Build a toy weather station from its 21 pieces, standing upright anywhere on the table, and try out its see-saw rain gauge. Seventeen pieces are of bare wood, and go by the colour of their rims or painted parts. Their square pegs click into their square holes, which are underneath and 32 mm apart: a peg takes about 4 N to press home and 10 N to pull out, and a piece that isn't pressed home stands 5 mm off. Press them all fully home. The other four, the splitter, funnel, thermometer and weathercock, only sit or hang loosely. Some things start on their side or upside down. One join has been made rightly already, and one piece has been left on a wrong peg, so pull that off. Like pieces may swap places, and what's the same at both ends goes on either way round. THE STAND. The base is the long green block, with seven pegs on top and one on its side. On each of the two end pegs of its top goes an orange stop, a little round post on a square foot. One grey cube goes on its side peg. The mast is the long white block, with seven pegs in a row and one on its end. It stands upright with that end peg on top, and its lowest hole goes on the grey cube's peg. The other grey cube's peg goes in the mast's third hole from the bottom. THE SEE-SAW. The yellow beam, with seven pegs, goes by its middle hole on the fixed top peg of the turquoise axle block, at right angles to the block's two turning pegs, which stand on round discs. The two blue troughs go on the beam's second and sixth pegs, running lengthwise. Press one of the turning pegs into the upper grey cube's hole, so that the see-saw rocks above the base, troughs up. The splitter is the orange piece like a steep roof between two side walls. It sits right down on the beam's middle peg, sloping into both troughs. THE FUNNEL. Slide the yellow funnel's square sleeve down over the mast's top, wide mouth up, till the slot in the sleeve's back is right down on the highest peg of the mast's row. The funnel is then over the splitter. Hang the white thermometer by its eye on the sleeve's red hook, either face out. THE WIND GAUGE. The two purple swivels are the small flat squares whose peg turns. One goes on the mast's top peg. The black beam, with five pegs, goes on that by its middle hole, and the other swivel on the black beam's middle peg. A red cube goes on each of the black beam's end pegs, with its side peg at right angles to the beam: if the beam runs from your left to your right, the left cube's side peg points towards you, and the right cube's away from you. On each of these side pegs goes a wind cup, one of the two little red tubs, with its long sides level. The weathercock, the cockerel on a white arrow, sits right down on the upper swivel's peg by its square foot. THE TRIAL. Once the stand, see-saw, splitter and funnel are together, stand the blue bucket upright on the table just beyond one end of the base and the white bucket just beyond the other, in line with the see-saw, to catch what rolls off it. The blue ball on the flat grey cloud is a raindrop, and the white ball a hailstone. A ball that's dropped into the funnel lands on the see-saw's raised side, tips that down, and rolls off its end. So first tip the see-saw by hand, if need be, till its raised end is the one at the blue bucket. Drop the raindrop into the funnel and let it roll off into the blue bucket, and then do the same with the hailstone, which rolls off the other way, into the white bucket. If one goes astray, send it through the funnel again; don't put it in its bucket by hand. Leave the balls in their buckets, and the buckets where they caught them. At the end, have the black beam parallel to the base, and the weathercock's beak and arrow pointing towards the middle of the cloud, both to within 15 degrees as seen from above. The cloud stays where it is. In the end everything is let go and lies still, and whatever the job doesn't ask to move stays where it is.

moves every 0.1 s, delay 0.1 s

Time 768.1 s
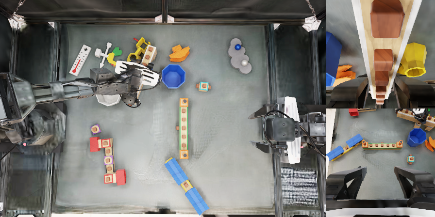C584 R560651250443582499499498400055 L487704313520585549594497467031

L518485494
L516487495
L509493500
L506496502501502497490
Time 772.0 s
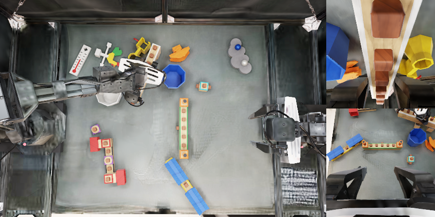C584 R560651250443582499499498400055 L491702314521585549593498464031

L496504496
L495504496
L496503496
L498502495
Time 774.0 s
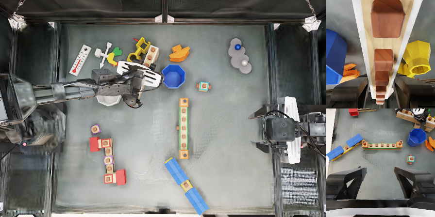C584 R560651250443582499499498400055 L489703313521584550594497465031

L498501501
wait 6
L498501501
L496502501
L497502501
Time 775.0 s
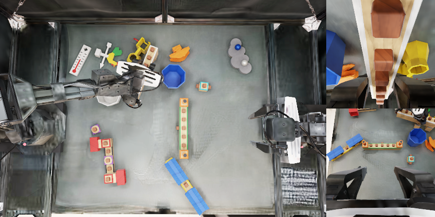C584 R560651250443582499499498400055 L489704313520584550594498465031

L499502500
L500502501
L500503501
L499505500
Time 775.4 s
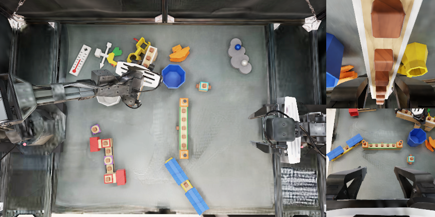C584 R560651250443582499499498400055 L488704312521584550594498465031

L498506500
L498506499
L497508498
L497507498
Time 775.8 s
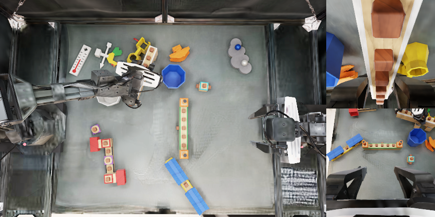C584 R560651250443582499499498400055 L488704313521584551594497465031

L498507499
L497507499
L497507499
L498506499
L498506499
L498506498
L498506498
L497506499
L498505499
L497506499
L498506498
L497506499
L497506499
L497501499499502501490
L497496499499505501490
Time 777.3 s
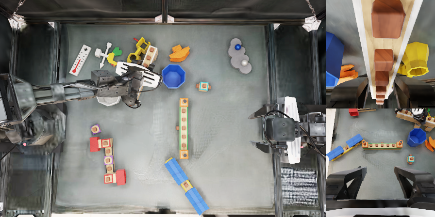C584 R560651250443582499499498400055 L488704313522583551593497464031

L499498500499499500490
L503499503499492499490
L502498503500497500490
L504495503501506500490
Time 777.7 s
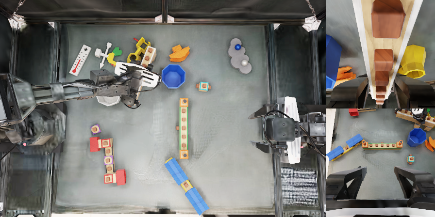C584 R560651250443582499499498400055 L487705313520584550594498467031

L508494504501505499490
L508494505501500498490
L507494506501497498490
L505496505501498499490
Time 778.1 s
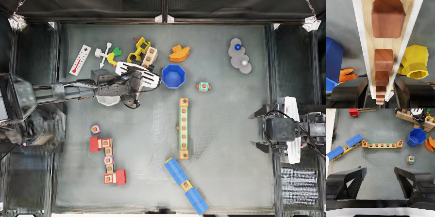C584 R560651250443582499499498400055 L488706312521585549593498463031

L502498503501499500490
L500499502
L501498502
L501499502
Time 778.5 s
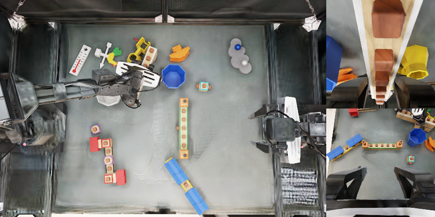C584 R560651250443582499499498400055 L488706313520585549594498465031

hold
L501499501
L501499501
L501499501
L501499502
L501499501
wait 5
L499506497497505501490
L497514494495510501490
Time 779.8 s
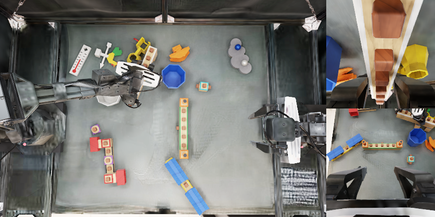C584 R560651250443582499499498400055 L488706313521584549593498464031

L493519493494505501490
L490521491494500501490
L490521491494498503490
L490520492495499503490
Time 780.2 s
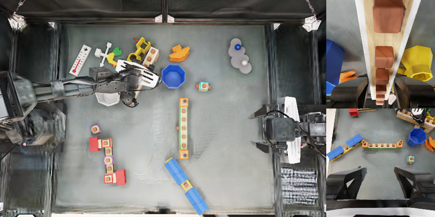C584 R560651250443582499499498400055 L489707313525586545591496459031

L490519492496498503490
L490518492496498503490
L490519492496498504490
L496508498500502502490
L502498503504505501490
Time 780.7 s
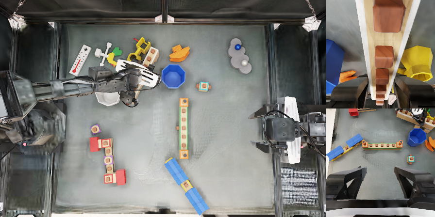C584 R560651250443582499499498400055 L489707313525586545591495458031

L501499503504504501490
L499501501502502501490
L499502499
L499502498
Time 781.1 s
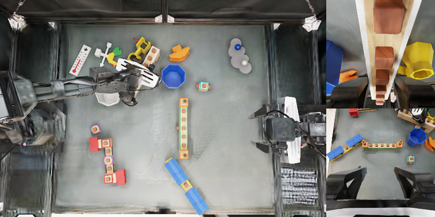C584 R560651250443582499499498400055 L489707313526584547589498455031

L499502499
L498502499
L498502499
L499502498
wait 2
R496509501501500499460 L502492500
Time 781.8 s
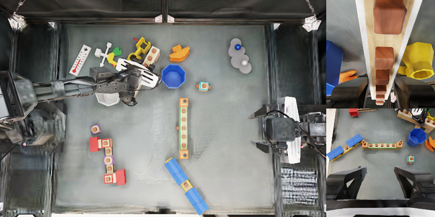C584 R560651250443582499499498400055 L489707313526584547589498455031

R492518501500500497460 L505483502500500499490
R483524502500501499460 L507473501500499496490
R476526503501501501478 L509464500500498493490
R467528505501501505494 L512461495499496488490
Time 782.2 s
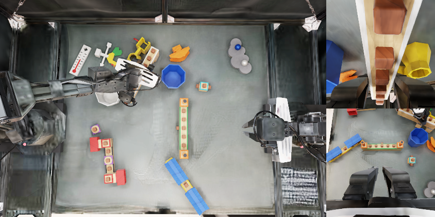C584 R555656250443582500499499400003 L489705313525585546590497456031

R461530506501502508500 L514463490497494485490
R458542507501502509500 L519462484494492480490
R458551507502501509500 L522460479492491476490
R464559507501501509500 L522460475489489474490
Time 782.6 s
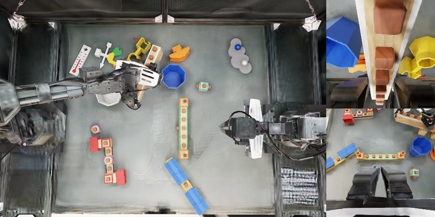C584 R541668252435576502498500400000 L493694309536582544591479465031

R471562506501501509500 L521459472487489473490
R482560504500501510500 L520459471485489473490
R490557501501499510500 L518460470483489473490
R500549499500499509500 L516463469481489474490
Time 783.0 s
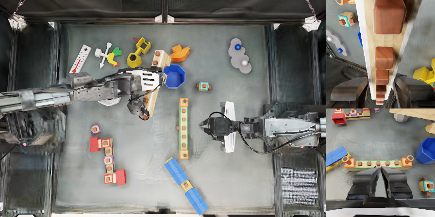C584 R531689253427569502498501400000 L499683300554576537584447486031

R507543501499502509500 L514465469480489474490
R510533499499501508500 L511468468479489476490
R512527497499499507500 L509469468478490477490
R507522497499499505500 L507473467477491478490
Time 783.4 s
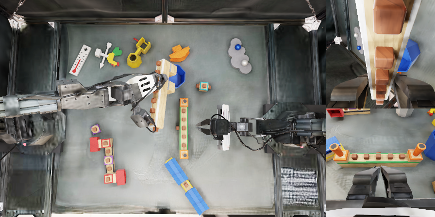C584 R532704253421561502498501400000 L503675289569567529565426515031

R502519497499499504500 L505476467475491479490
R497514499 L502480468474492481490
R494511500 L500483468474492483490
R496505500 L498488469472491484490
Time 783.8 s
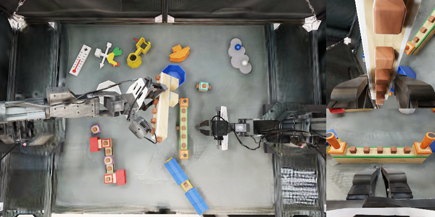C584 R532711252419558501499500400000 L503669278579558519544424548031

R496500501 L497492468472492486490
R498497501 L494497470471494489490
R498496501 L496496480482497493490
R499496501 L499495491492499496490
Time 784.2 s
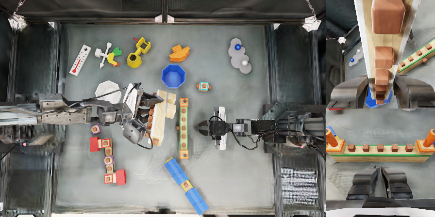C584 R531712252419559500499500400000 L501669268585552509528441576031

R499496501 L502493497498500498490
R499496501 L502492498
R499497500 L502492498
R500498500 L502493498
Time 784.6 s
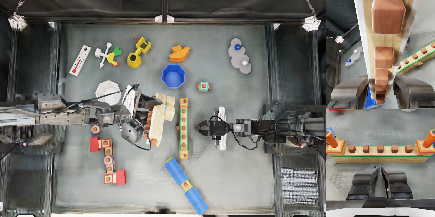C584 R531712252418558500499500400000 L500670267585552508527444578031

L502494499
L502495500
L503496500
L502496500
L502497500
L502498500
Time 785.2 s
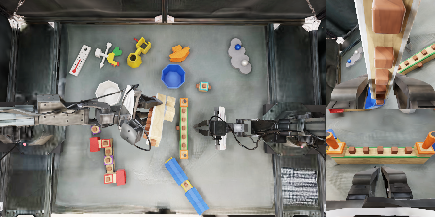C584 R530711252418557500499500400000 L501669267586551508526444579031

L502498500
hold
hold
hold
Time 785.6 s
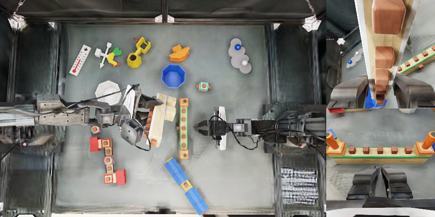C584 R530711252418557501499500400000 L501668267586550507526444578031

hold
R507497500 L499501500
R514494499 L499502499498500500490
R510497500500501499500 L498500498497500499490
R503501500 L496499497496499499490
R496506499 L492506494491498500490
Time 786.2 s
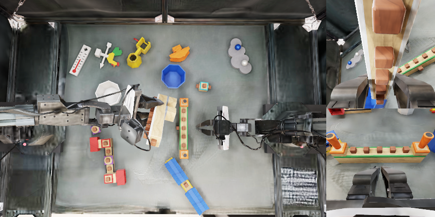C584 R533709253418557501498499400000 L501667266587549507525445580031

R491508498 L488515490487498501490
R491506498 L484529485480496503490
R493502498 L481538481476495504490
R495500498 L480539480475493504490
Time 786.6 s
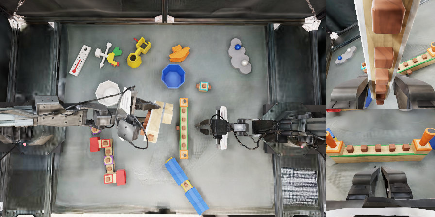C584 R532712253419558502497499400000 L498672263587550502520462590031

R497500498 L479540480476492504490
R497500498 L480536482479491504490
R497500498 L482532485482491504490
R497500498 L485527489486492504490
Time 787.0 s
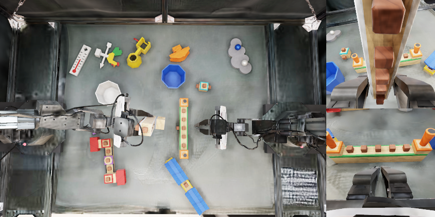C584 R531712253419558502497499400000 L493681257586551496512487598031

R498500498 L486524491489493503490
L488520494492495503490
L490518496495496503490
L492514498498498503490
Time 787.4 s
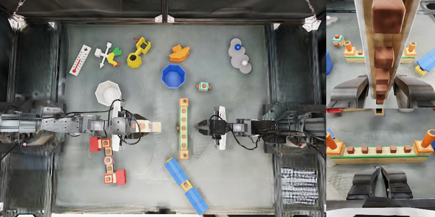C584 R530712253418558502497499400000 L490686253586551496502504600031

L492512499
L493510500
L494510500501501503490
L494509500
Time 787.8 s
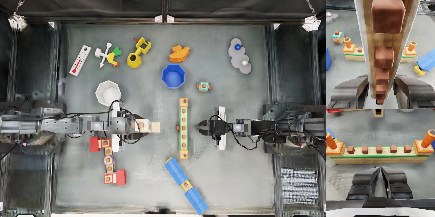C584 R530712252418558502497499400000 L490687252586552497501506600031

L494510500
L495508501
L497505501
L498503500
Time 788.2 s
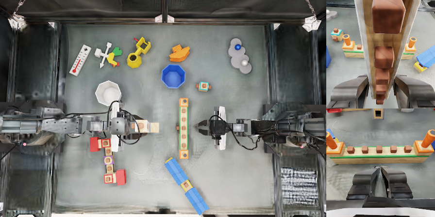C584 R530712252418558502497499400000 L488689252585553496502505600031

hold
hold
hold
R497502500
R494504500
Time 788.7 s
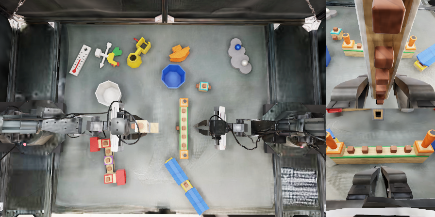C584 R530712252418558502497499400000 L488689252584554496502505600031

R494503500
R493502500
R492502500
R492502500
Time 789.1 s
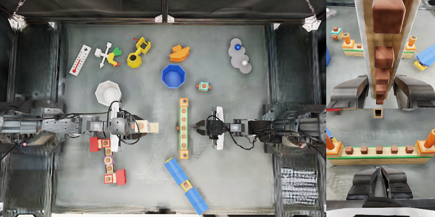C584 R529713252419558502498499400000 L488689252584554496502505600031

R493502500
R493502500
R495501500
R497499500
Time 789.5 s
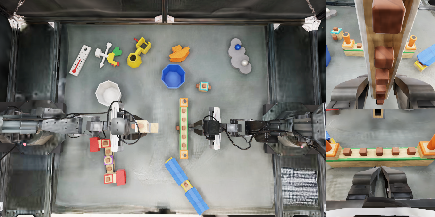C584 R526715252419558502498499400000 L488689252584554496501505600031

R498498500
R498498500
R498498500
R499498500
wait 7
L508497501500500499490
L516495501500500497490
L524495500501500497490
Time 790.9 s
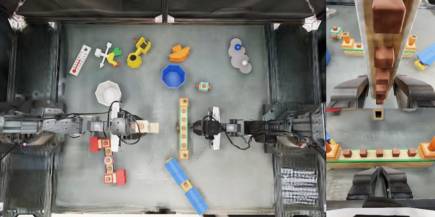C584 R526714252418558501498499400000 L489690252584554496502505600031

L530496500501499497490
L530501500
L529504499
L520511498
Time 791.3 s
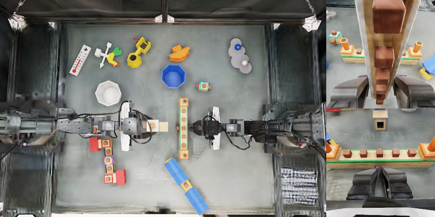C584 R526714252418558501498499400000 L497692253584554498500504600031

L511516498501500499490
L506512498
L505507498
L505501498
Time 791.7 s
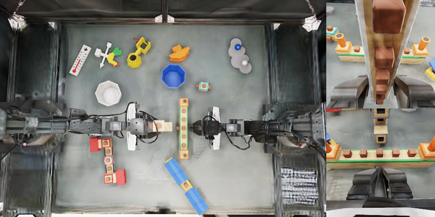C584 R526714252418558501498499400000 L500698253584554498500504600031

L504498498
L503495498
L503494497
L503494498
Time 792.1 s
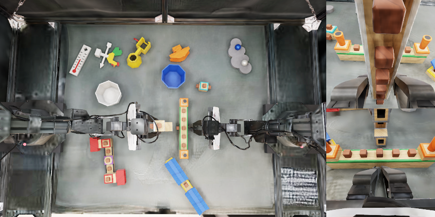C584 R526714252418558501498499400000 L500700253584554499499504600031

L503494498
L503494499
L503495499
L502496499
L502496499
L501497500
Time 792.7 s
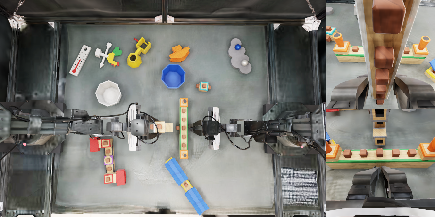C584 R526714252418558501498499400000 L500699252585553498500503600031

L501498501
L501498501
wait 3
L500503500499500499490
L500505500
